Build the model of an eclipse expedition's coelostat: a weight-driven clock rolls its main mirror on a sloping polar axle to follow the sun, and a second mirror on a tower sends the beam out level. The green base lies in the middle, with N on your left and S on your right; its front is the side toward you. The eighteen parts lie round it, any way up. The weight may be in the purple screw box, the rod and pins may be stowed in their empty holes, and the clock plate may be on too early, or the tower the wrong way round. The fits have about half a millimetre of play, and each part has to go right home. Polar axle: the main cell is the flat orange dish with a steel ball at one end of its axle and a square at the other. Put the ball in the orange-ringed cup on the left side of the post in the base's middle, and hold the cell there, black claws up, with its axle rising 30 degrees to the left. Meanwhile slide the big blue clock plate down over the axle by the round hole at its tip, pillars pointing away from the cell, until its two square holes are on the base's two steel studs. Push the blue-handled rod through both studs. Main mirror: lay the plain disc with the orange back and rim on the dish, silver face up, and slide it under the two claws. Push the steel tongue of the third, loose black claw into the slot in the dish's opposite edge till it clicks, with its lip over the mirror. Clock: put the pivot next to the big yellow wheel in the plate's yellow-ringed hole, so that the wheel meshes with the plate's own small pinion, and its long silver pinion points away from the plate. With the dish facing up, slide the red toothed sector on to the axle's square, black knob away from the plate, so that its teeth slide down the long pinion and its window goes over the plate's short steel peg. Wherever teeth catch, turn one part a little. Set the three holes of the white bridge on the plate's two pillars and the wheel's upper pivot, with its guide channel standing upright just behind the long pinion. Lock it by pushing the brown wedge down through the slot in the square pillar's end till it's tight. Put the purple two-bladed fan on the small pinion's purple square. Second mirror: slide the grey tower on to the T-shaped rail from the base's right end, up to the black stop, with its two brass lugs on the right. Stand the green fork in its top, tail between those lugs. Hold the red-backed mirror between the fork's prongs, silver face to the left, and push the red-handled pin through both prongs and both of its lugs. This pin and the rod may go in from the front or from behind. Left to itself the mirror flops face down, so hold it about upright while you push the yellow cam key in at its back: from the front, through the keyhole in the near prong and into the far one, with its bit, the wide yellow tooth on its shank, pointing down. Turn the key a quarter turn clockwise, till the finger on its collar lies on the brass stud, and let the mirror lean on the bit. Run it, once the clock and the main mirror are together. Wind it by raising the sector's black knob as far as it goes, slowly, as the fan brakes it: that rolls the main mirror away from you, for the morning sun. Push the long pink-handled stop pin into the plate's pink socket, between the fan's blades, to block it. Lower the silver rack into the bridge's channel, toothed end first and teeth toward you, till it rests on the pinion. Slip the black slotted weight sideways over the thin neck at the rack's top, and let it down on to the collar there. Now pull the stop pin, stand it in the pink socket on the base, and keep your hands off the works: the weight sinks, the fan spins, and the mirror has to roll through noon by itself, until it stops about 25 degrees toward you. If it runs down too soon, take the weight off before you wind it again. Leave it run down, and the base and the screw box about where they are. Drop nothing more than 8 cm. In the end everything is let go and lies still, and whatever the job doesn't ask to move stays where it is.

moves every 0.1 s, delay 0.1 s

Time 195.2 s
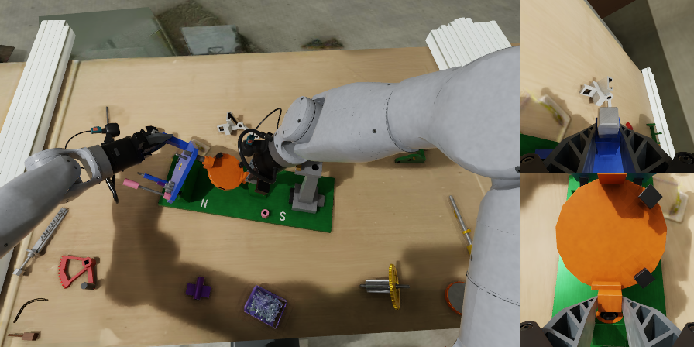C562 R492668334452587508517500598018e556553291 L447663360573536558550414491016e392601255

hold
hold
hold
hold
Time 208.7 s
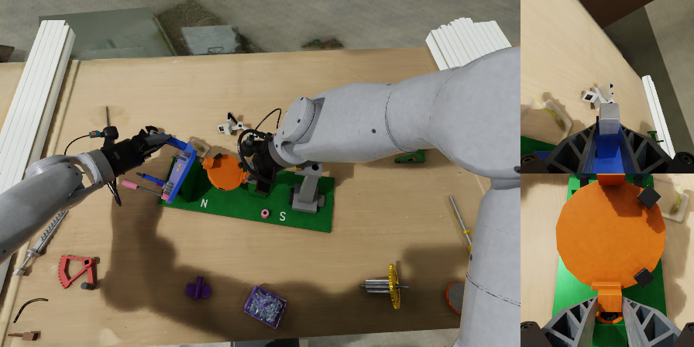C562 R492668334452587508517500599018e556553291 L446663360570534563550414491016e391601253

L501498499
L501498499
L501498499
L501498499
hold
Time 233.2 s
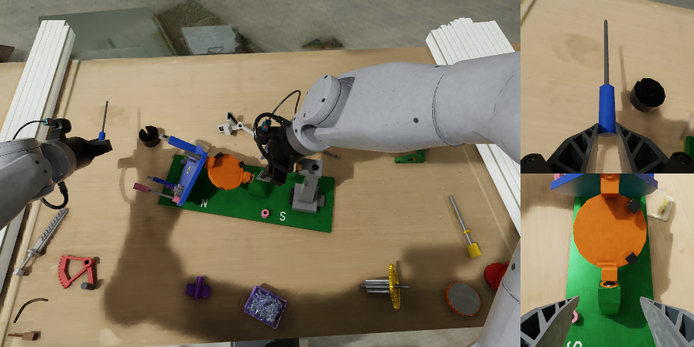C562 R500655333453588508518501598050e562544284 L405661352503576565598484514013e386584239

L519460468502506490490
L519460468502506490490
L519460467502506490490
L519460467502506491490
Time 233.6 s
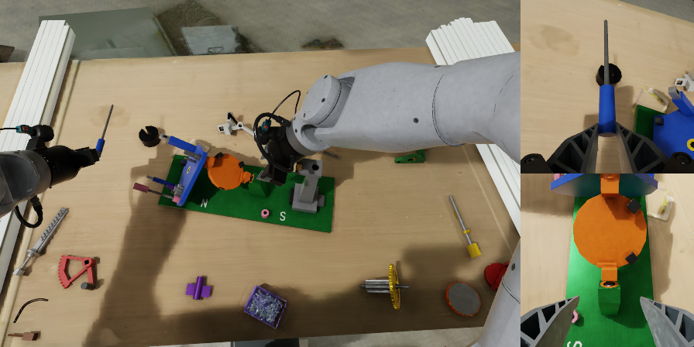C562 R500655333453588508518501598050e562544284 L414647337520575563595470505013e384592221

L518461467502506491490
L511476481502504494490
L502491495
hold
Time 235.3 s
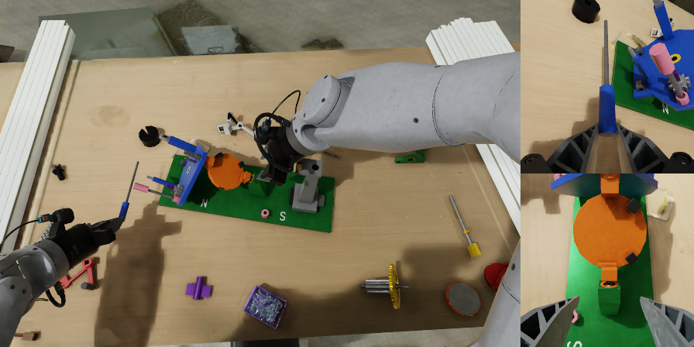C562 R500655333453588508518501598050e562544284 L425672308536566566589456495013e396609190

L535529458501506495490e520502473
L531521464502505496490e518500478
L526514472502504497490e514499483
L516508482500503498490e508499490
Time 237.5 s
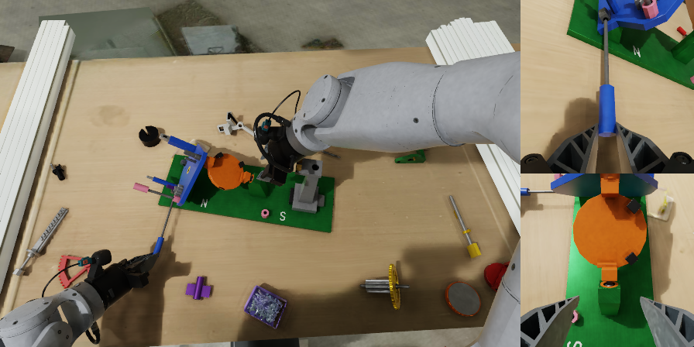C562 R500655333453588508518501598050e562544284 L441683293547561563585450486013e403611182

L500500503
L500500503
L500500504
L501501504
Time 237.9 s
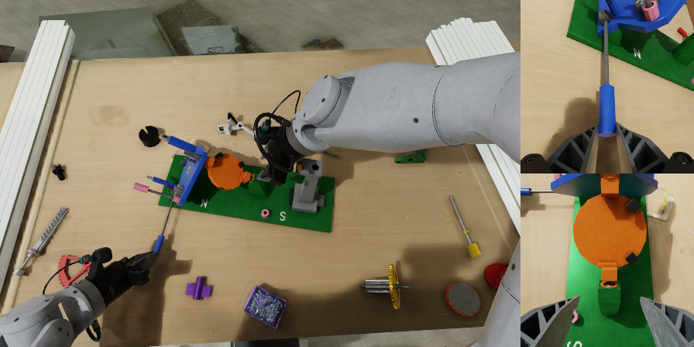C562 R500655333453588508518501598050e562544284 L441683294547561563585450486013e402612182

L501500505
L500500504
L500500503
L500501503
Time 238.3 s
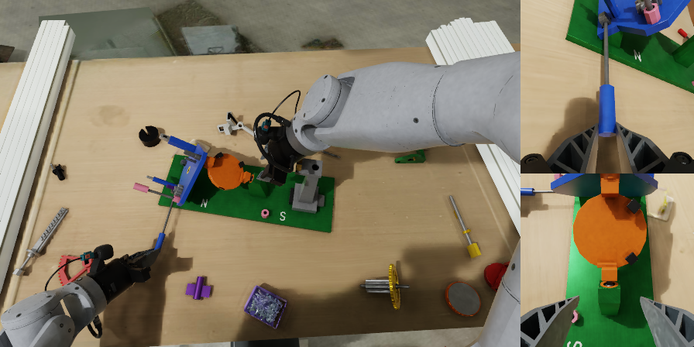C562 R500655333453588508518501598050e562544284 L441683296547561563585450486013e402613184

L500500504
L500500504
L500500504
L500500504
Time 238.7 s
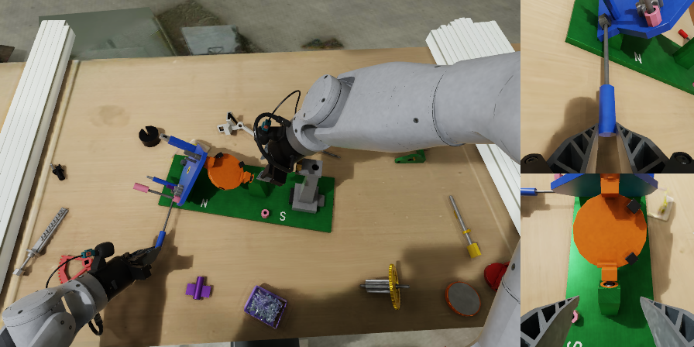C562 R500655333453588508518501598050e562544284 L441683297547561563585450486013e401613185

L500500504
L500500504
L501501505
L501501505
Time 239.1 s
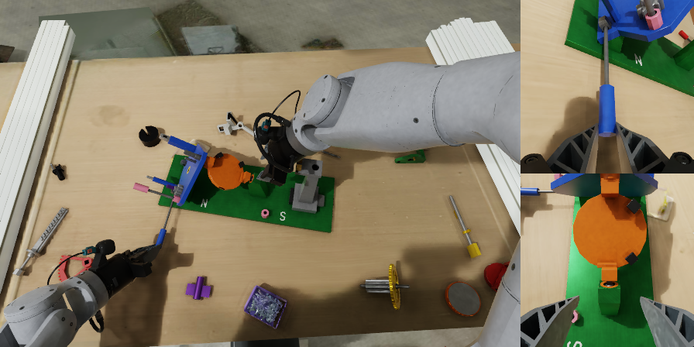C562 R500655333453588508518501598050e562544284 L442683298547561563585450486013e401614186

L500500504
L500500504
L500500504
L500500504
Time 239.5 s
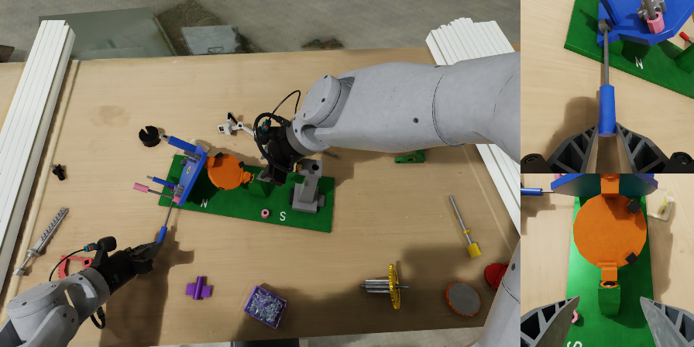C562 R500655333453588508518501598050e562544284 L442683300547561563585450486013e400615187

L500500504
L500500504
L500500503
L500501503
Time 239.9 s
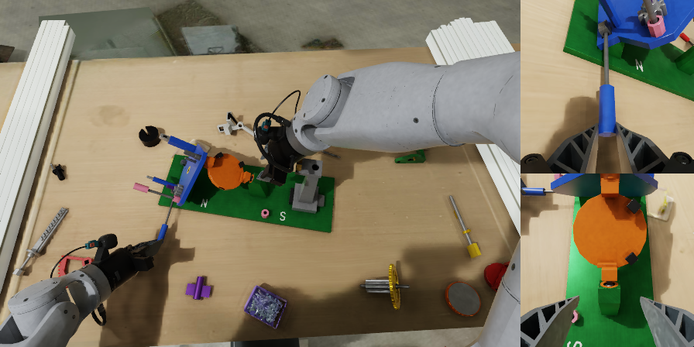C562 R500655333453588508518501598050e562544284 L442683301547561563585449486013e400615188

L500501504
L500500504
L500500504
L501500504
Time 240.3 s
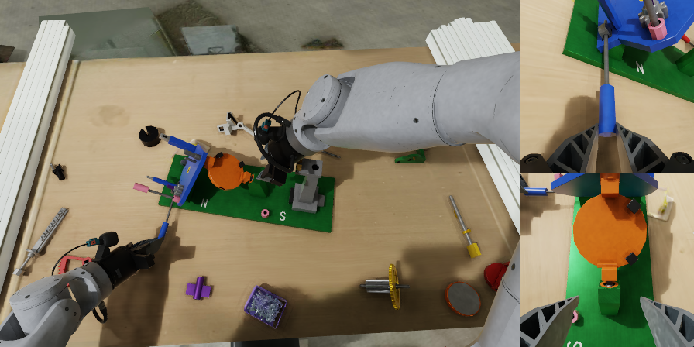C562 R500655333453588508518501598050e562544284 L442683302547561563585449486013e399616189

L501500504
L500500504
L500500504
L500500504
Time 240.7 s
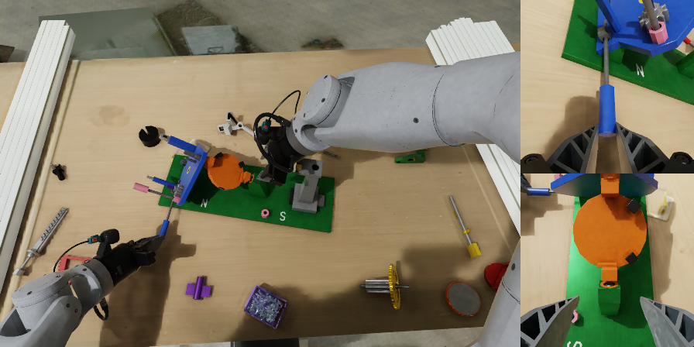C562 R500655333453588508518501598050e562544284 L443683303547561563585449486013e399616191

L500500504
L500501505
L500501505
L500500504
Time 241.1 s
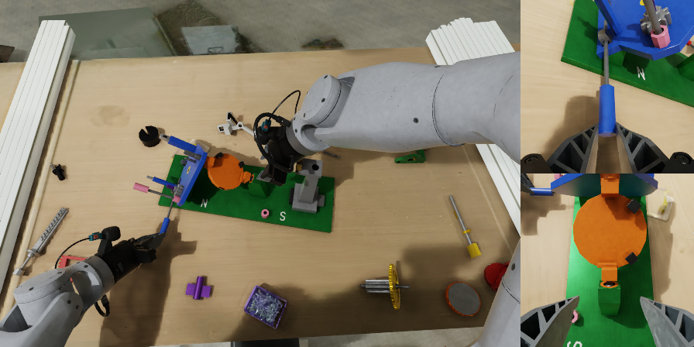C562 R500655333453588508518501598050e562544284 L443684305547561563585449486013e398617192

L500500504
L500500504
L500500503
L500500503
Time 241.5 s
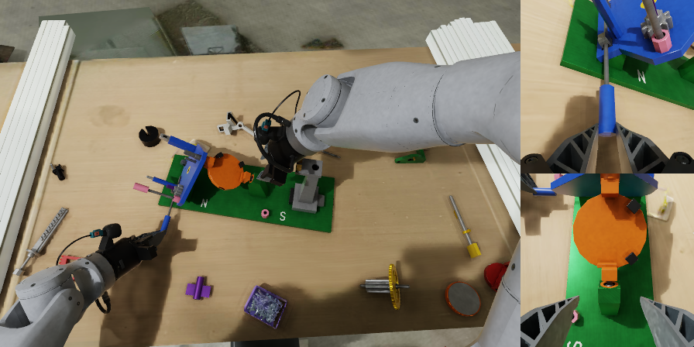C562 R500655333453588508518501598050e562544284 L443683306547561563585449486013e398618193

L500500503
L500500504
L500500504
L500500504
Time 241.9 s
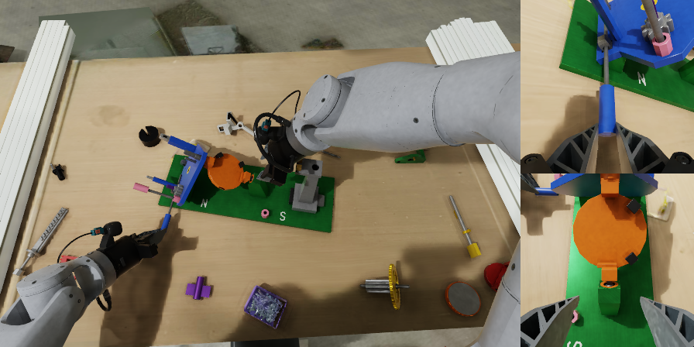C562 R500655333453588508518501598050e562544284 L443683307547561563585449486013e398618194

L500500504
L501500505
L501500505
L500500504
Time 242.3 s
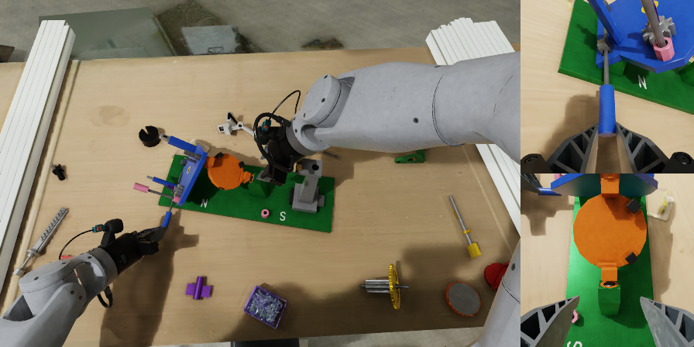C562 R500655333453588508518501598050e562544284 L444683309547561563585450486013e397619196

L500500504
L500501504
L500500504
L500500504
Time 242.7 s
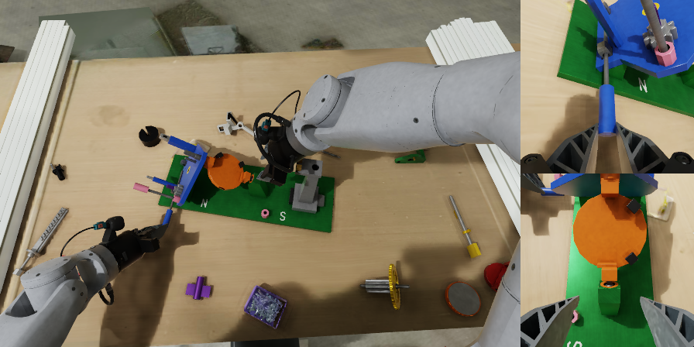C562 R500655333453588508518501598050e562544284 L444684310547561563585449486013e397619197

L500500504
L500500504
L500500503
L500500503
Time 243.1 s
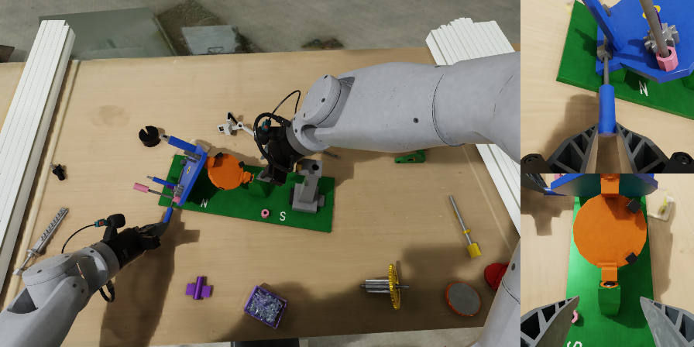C562 R500655333453588508518501598050e562544284 L444683311547561563585449486013e397620198

L500500504
L500500504
L500500504
L500500504
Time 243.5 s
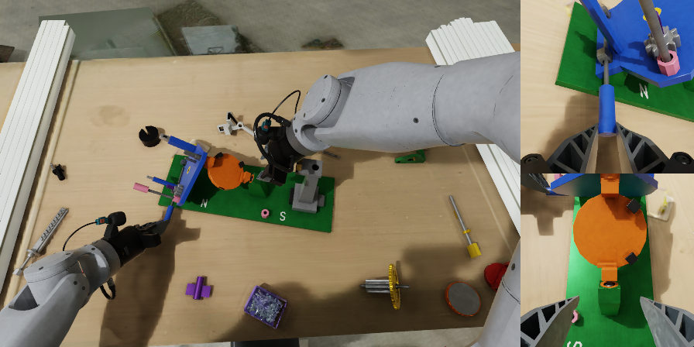C562 R500655333453588508518501598050e562544284 L444683313547561563585449486013e397621199

L500500505
L500500505
L500500504
L500500504
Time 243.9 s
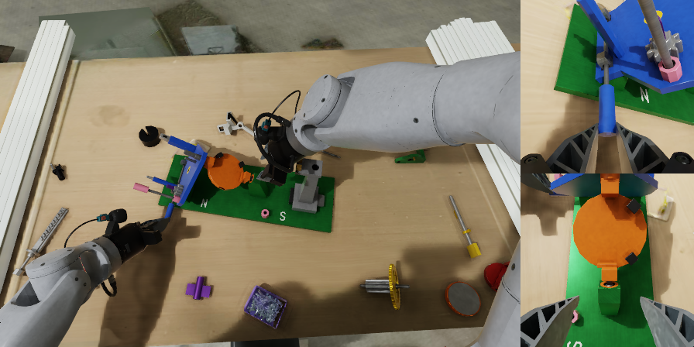C562 R500655333453588508518501598050e562544284 L445683314547561563585449486013e396621201

L500500504
L500500504
L500500504
L500500505
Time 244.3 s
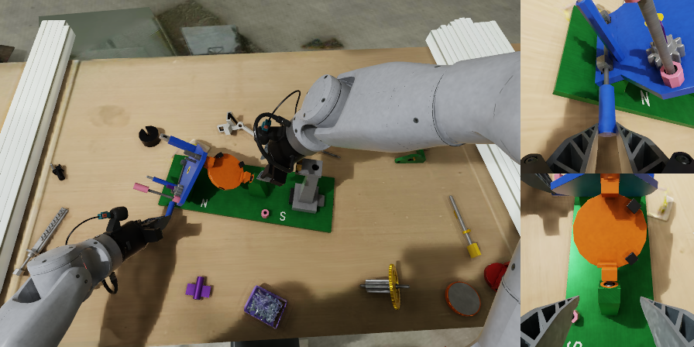C562 R500655333453588508518501598050e562544284 L445683315547561563585449486013e396622202

L500500505
L500500504
L500500503
L500500503
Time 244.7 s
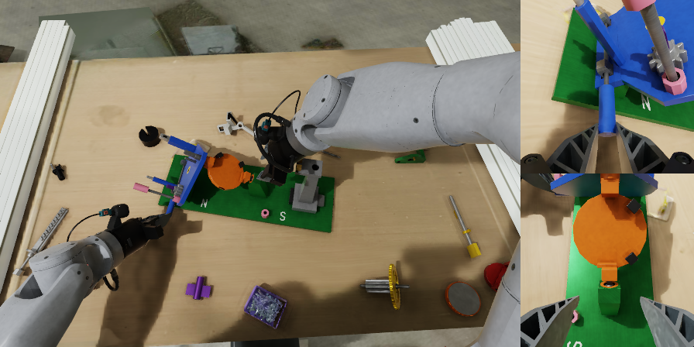C562 R500655333453588508518501598050e562544284 L445683317547561563585449486013e396623203

L500500503
L500500504
L500500504
L500500504
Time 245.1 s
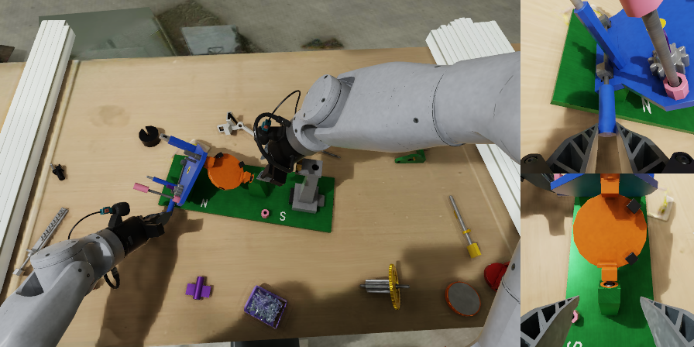C562 R500655333453588508518501598050e562544284 L445684318547561563585449486013e396623204

L500500503
L500500502
L500500500
hold
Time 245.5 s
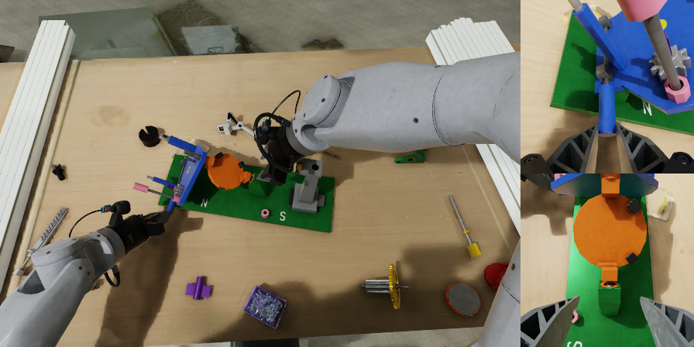C562 R500655333453588508518501598050e562544284 L445684319547561563585450486013e396624205

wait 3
L500500500500500500525
L500500500500500500525
L497496496500500500520
L494492492
L492491490
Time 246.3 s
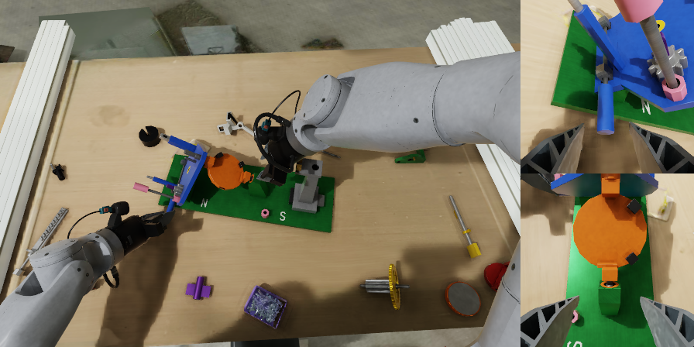C562 R500655333453588508518501598050e562544284 L445683318547561564585449486037e396623203

L492491490
L491489488499500500510
L490487487500500500510
L489486486500500500508
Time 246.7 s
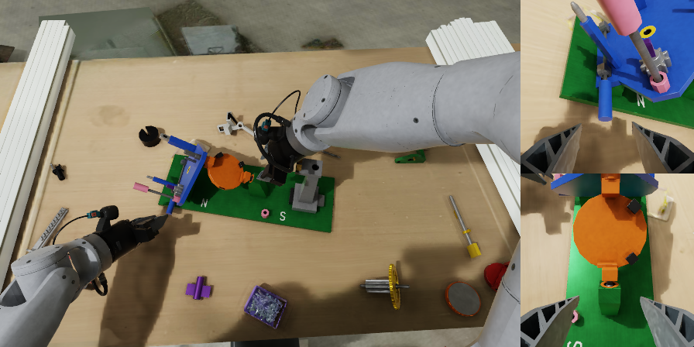C562 R500655333453588508518501598050e562544284 L442678313547561563585449485043e396619199

L489486485
L493491492
L497498497
hold
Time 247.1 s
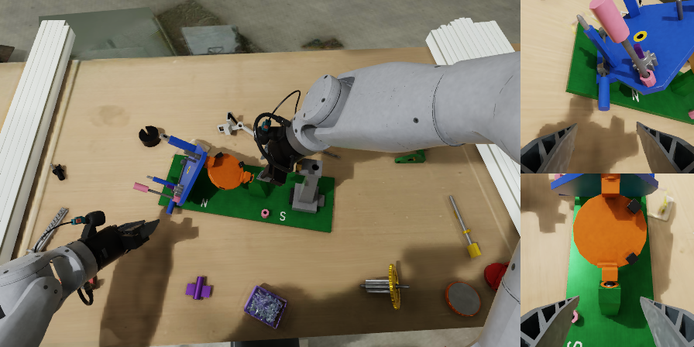C562 R500655333453588508518501598050e562544284 L439674309547561563585449485048e397616193

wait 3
L499500501e500500501
L500500502500501497500e499501503
L499500503500503493500e497501507
L498500505500504490500e495501511
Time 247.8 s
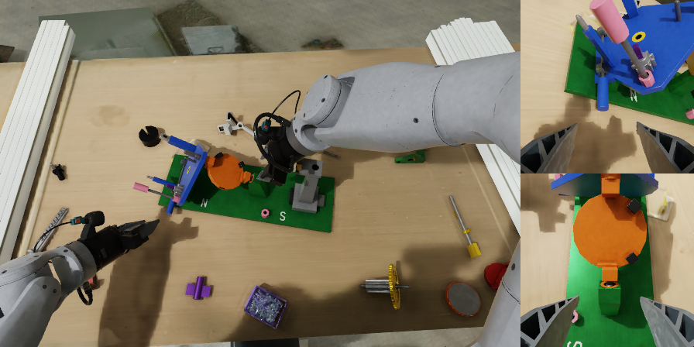C562 R500655333453588508518501598050e562544284 L439674309550560563583447484048e397616194

L495499506500504488500e494501513
L492496507501503486500e494501515
L487493508501503485500e493500516
L483489507502503485500e493500517
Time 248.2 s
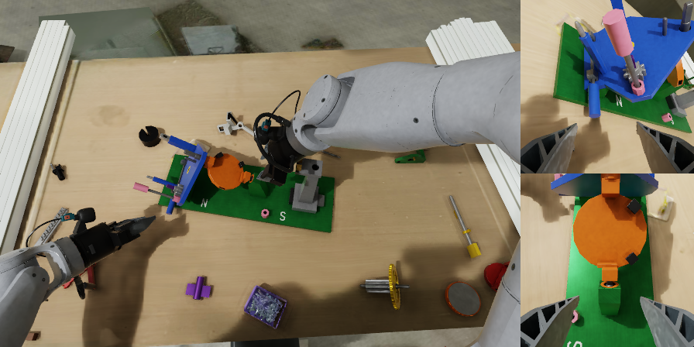C562 R500655333453588508518501598050e562544284 L438672311565548559570432479048e395617199

L479485507503503485500e493499517
L476483507504502486500e493498517
L475481507504501488500e494497516
L475481505504501490500e495497513
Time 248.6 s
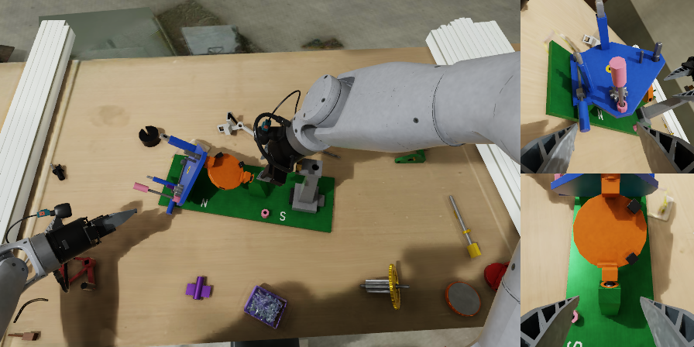C562 R500655333453588508518501598050e562544284 L430665313576529558552419472048e392616205

L478483503504501492500e496497511
L482487502503500494500e497497509
L488491502502500496500e498498506
L495497502e499499503
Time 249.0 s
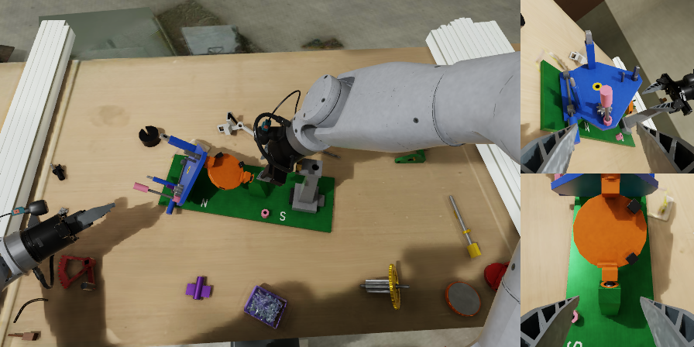C562 R500655333453588508518501598050e562544284 L423658314580517558542415467048e391615209

L498500501
hold
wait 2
L504501504499500500492
L509502508499500500492
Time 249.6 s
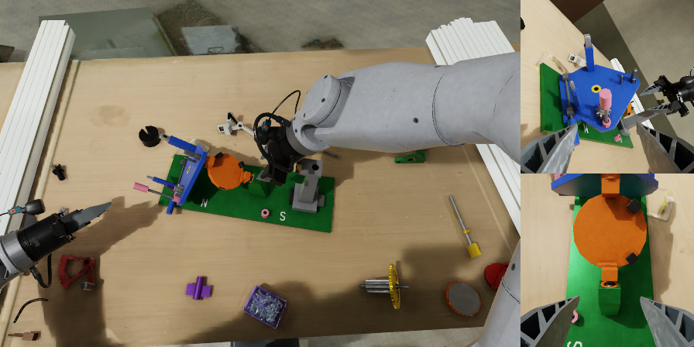C562 R500655333453588508518501598050e562544284 L422658314580517558542415467047e391615210

L513501510500501500495
L513501510
L513501509500501499500
L513501509
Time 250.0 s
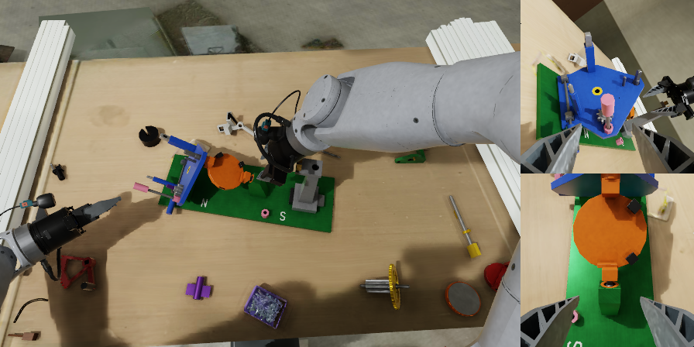C562 R500655333453588508518501598050e562544284 L426659318580517557542415467041e391617212

L512502510499501499500
L511501508
L511501508
L512501508
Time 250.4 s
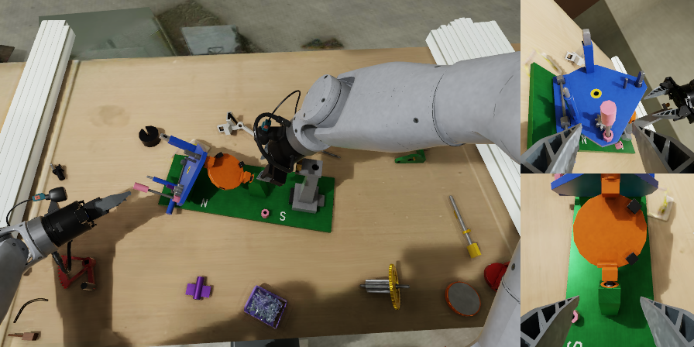C562 R500655333453588508518501598050e562544284 L430660321581517557541415468041e392620214

L509501506
L509501506
L511502508
L509501505500501499460
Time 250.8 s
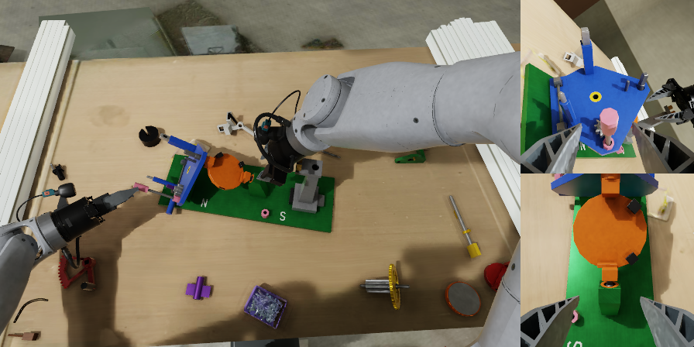C562 R500655333453588508518501598050e562544284 L434661324581517557541414468041e393622216

L504499502500501500460
L501500501500500500473
L500500500500500500487
L500500500500500500487
